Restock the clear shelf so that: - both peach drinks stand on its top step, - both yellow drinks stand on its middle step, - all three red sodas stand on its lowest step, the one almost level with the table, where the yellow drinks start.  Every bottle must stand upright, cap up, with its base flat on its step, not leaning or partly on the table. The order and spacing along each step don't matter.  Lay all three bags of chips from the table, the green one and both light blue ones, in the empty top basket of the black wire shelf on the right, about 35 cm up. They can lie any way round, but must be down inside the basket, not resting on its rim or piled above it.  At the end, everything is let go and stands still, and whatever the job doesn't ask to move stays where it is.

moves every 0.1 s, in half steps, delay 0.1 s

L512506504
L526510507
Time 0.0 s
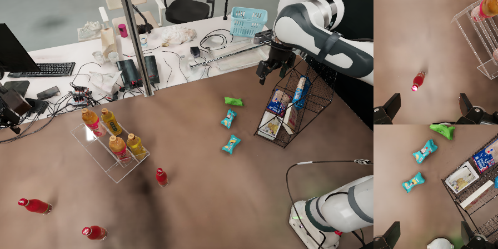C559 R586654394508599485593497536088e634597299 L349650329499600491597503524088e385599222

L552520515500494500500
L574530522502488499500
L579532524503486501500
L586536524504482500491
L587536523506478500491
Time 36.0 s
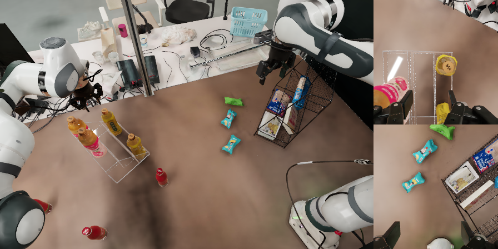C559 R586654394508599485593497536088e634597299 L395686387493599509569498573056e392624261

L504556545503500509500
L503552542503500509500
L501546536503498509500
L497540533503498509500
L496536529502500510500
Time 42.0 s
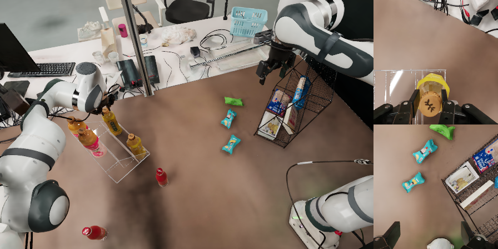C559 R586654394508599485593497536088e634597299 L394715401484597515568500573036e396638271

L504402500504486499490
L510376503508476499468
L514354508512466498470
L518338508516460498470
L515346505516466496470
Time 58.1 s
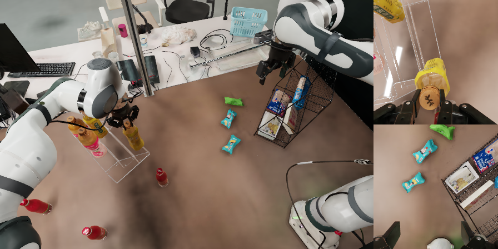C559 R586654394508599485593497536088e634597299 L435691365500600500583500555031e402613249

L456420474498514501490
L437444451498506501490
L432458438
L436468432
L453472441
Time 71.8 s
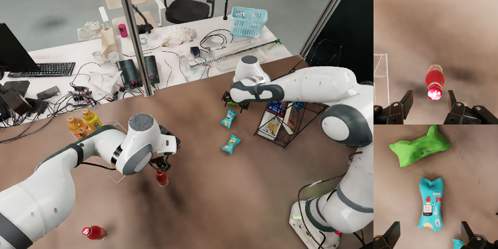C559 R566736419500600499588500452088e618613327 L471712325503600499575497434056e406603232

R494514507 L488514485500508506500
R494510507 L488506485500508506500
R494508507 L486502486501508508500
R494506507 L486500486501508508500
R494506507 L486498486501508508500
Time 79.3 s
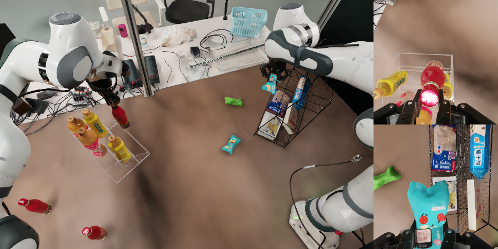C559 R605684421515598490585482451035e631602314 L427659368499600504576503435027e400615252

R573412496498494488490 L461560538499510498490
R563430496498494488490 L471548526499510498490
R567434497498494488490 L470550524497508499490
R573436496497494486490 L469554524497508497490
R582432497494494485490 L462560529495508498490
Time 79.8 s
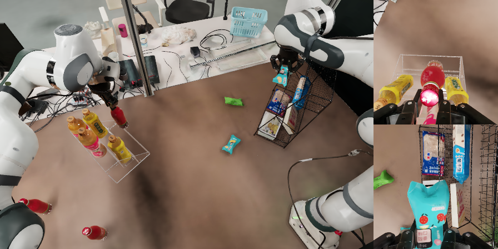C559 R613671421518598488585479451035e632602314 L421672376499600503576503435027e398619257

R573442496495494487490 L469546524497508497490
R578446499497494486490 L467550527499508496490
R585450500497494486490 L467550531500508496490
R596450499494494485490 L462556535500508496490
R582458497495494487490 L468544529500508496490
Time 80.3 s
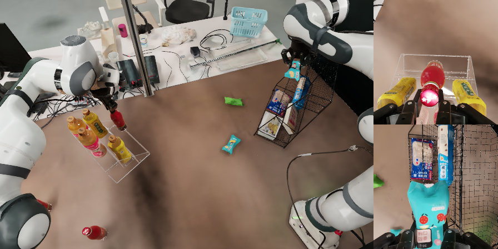C559 R624663420522597486584474453035e633602314 L415685381499600501576502435027e396624261

R585458499496494489490 L468548529499508496490
R587456500498496488490 L469552531499508496490
R596454499498496488490 L468558533499508496490
R582458497497496491490 L472546529499506496490
R575460496497496491490 L474542529499506496490
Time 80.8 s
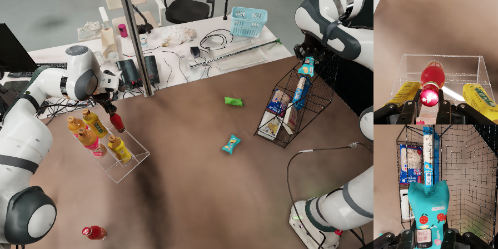C559 R636657421525596485584471454035e635602314 L410698386498600500576501434027e395630266

R568464494497496491490 L477534525500506496490
R563466496498496490490 L479528525500508496490
R558470496497496492490 L480524522500508496490
R554472495497496492490 L481518518500506496490
R548476493497496492490 L483510517502506495490
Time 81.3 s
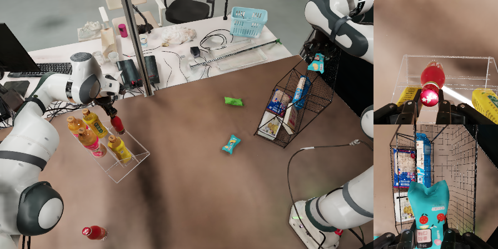C559 R644653421525596485584471454035e636602315 L407708389498600499575501434027e394636270

R545478494497496492490 L486506514502506495490
R542478493497496492490 L486502509502506495490
R542478493497496492490 L488502507500506496490
R542478493497496492490 L488504507500508496490
R542478493497496492490 L489504506500508496490
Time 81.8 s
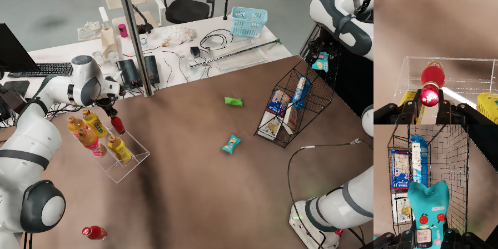C559 R647651421525596485584471454035e637602315 L406711391498600499576501435027e394639271

R538482492497496491490 L489500506500506496490
R533484492497496491490 L491494503500506496490
R530484493497496491490 L491490503500506496490
R528486494497496492490 L491486503500506496490
R528486494497496492490 L491486503500506496490
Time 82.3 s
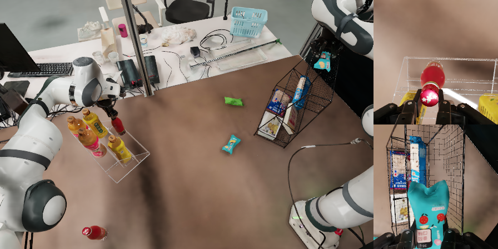C559 R648650421525596485584471454035e637602315 L406713391498600499575501434027e394639271

R528486494497496492490 L491486503500506496490
R528486494497498492490 L491486503500506496490
R528486494497498492490 L491486503500506496490
R524488495497498492490 L492488503500506496490
R520490497498498494490 L497492499500504496490
R518492496498498494490 L503496497
R518492496498498494490 L507498495
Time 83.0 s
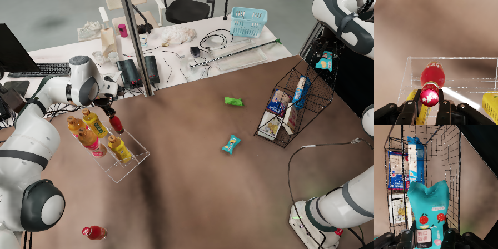C559 R650650421526595485584470455035e638602315 L403712392498600500574502433027e393639271

R518492496498498494490 L509498495
R518492496498498494490 L509498495
R518492496498498494490 L509498495
R512492498 L509498495
R508494499 L507498495
R503498501 L507500495
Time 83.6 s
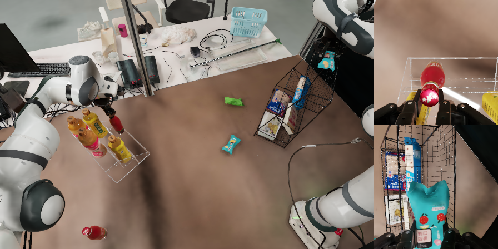C559 R651649420528595484583468455035e638602315 L404712392499600500574501432027e393639271

L502500495
L502500495
L502500495
L502500495
L502500495
L502500495
L502500495
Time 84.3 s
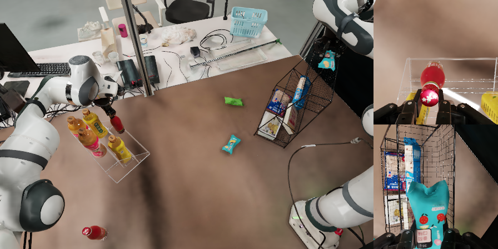C559 R652649420529594484583467455035e638602315 L404712392499600500573501432027e393639271

L500500496
L500500496
L500500496
L501498497
L501498497
R501510497 L499502496
R503520497 L493508494
R503536497 L493522494
R505548496 L494532496
R505572496 L497538497
R504588494 L499540496
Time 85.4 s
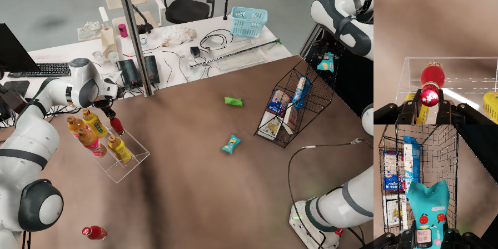C559 R652652421529594483583466456035e638602315 L403715391499600500573500432027e392639271

R503588490 L501534497
R501578487 L500528500
R500560483506506500490 L500522500
R499544481507506502490 L499518503
R497530480507506502490 L499516503
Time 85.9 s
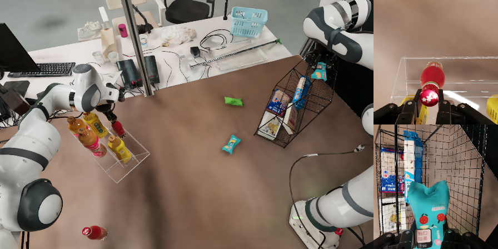C559 R653667422530594482584465458035e638602315 L403721391500600499573500432027e391639271

R497522480507506502490 L499516503
R498514482507506502514 L499516503500498500530
R496508482507506502514 L499516503500498500530
R496504484507506502514 L499514503500498500530
R496504484507506502508 L499514503500498500522
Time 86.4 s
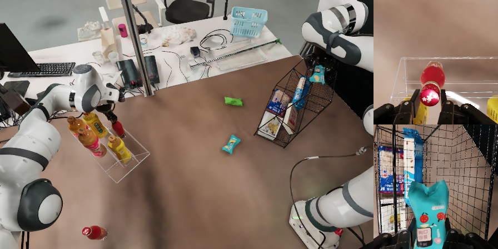C559 R653670422530594482584465458045e638602315 L403722390500600499573500432040e391639271

R496504484507506502500 L500510504502498499511
R496506484507506502500 L500508504
R496506484507506502500 L500508504
R496506484507506502500 L500506504
R496506484507506502500 L500504504
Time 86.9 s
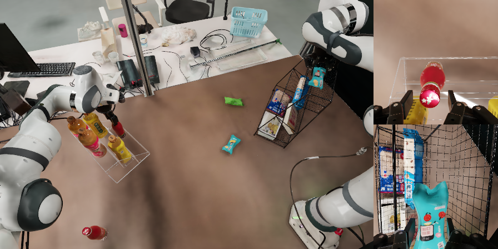C559 R653669421530594482584466458049e638602314 L403723390500600499573500432056e391640272

R496506484507506502500 L500504504
R496506482504504500500 L500504504
R496508482 L500504504
R496498489 L500490504
R494488496 L500476504
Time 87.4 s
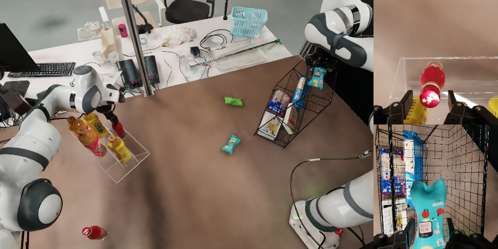C559 R653669420529595485583468455049e639600311 L403723390500600499573500432056e391639271

R492460501 L502444499
R488434502 L505412492
R483428506 L512400470
R477434513 L519400448
R474450516 L524408433
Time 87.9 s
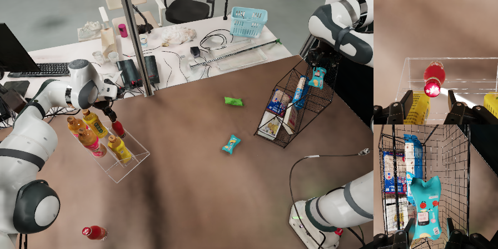C559 R652659420528595487583469454049e639600310 L404713391500600502573501432056e391636269

R459472528493500498500 L526420420496498500500
R446488537491500499500 L526426414493496498500
R434498546491500499500 L524430410493494498500
R441508543492500501500 L517448425493492498500
R437514543494502502500 L519450425495492498500
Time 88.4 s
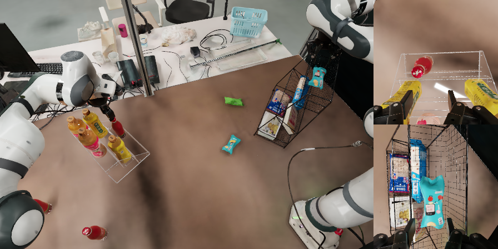C559 R646652423530595488583468455049e637602314 L408697381499600502571502430056e392623260

R432516542494506502500 L521448424495492498500
R427516538493508505500 L524444421495492498500
R420536536496514508500 L528454409497492499500
R415556536499518509500 L532466396497492499500
R422566531499520509500 L530478397497492499500
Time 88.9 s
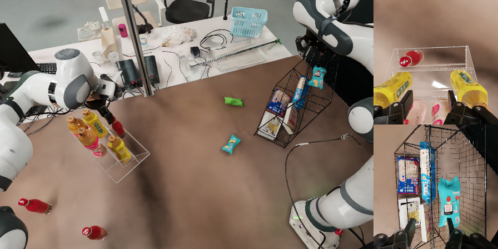C559 R637653428530595487581468451049e633606321 L413688370499600500571501429056e393614250

R424574530502524510508 L528488396499492498500
R426576530503526509508 L525494395499492498500
R426580530504526511507 L524498393501490497500
R439566520502520510500 L518498417501490497500
R438570517502520510505 L511498415503490497500
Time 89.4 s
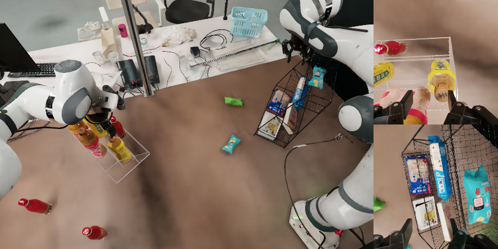C559 R626664433526596488574472438057e630609326 L419687353499600498571500429056e395604236

R435574515503522509505 L506496412503492497500
R430584517505524509500 L504498402503492497500
R440572511501518508500 L501494421504492499500
R438574510501520508500 L495500419504492499500
R437576513503522508500 L490506414503494497500
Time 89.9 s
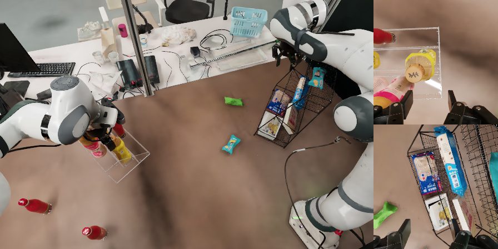C559 R618674436523597490566477428062e628610327 L420687338499600498571500430056e396599222

R432584517503526509500 L485512407503494497500
R442570511501520508500 L486508426503496497500
R441574513500520506508 L483508425505496496500
R437576515502522506508 L482510421505498496500
R432584517505524507507 L481514413504498494500
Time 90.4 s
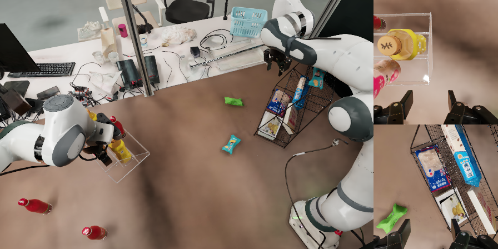C559 R611683439521597492557481420063e626612329 L418691325498600498573500431056e398596211

R440572511502520506500 L483508430505498496500
R442574511502520506500 L482506428507498495500
R441576513502522506500 L482506423507498495500
R435582515503526508500 L481510415506498493500
R445572512500520506500 L486504433506498493500
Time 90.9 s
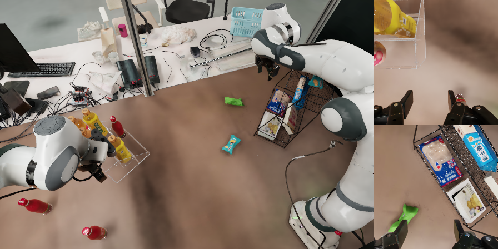C559 R601694442519598495545487412070e622615331 L414696310497600497573500431056e399595196

R443574513502520506508 L486504428506500493500
R442578515501522504508 L489506425506500493500
R435584515504526505507 L490510416506500493500
R445572512501520504500 L495504434506500493500
R444574514501520504500 L495504429509500495500
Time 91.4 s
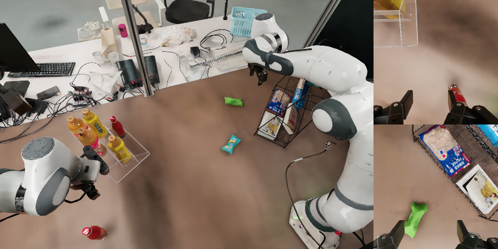C559 R594704445518598497535491407078e619618334 L410700297497600496573499432056e400597185

R442576517503522503500 L496504425508500493500
R437580521505526502500 L495508417508500493500
R447568518503520501500 L499504434508500493500
R446572520503520501508 L500504430508502493500
R443576523502522499508 L498504426508502493500
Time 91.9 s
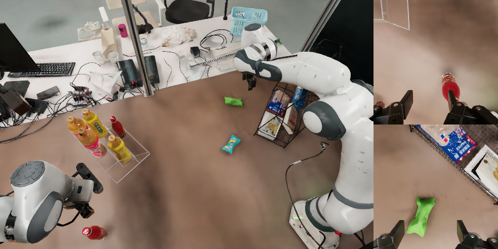C559 R585716447518598500522496402078e614623337 L406705282496600497573500432056e401601169

R441580526504524499508 L499506422507502491500
R449570523502520499500 L503502433507500491500
R454570521500516500500 L506502442505500492500
R462564518501512502500 L510502452505502492500
R468560516501512502500 L513502459505502492500
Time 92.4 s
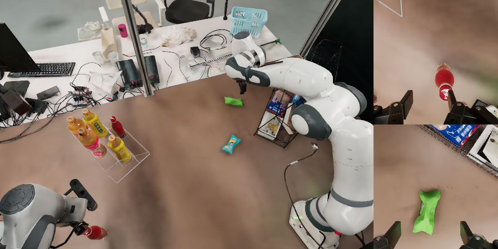C559 R577726449520598501510499401086e609630340 L402709271496600498574502432056e400607156

R473556514500510500500 L515502465503502490500
R476550509498508501500 L515500471503502490500
R477542508498506501500 L518494479503502490500
R479538508 L520494486503502490500
R483536506 L522496490503502490500
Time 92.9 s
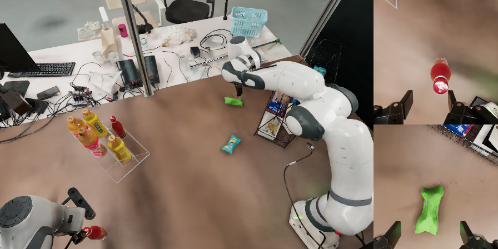C559 R575731451520598502506501400086e607634342 L401712265496600498574502432056e400611151

R484536504 L523498494503502490500
R484538504 L522502496505502490500
R484538504 L523500498505502492500
R484536504 L522496502507502491500
R485532501 L523490504507502491500
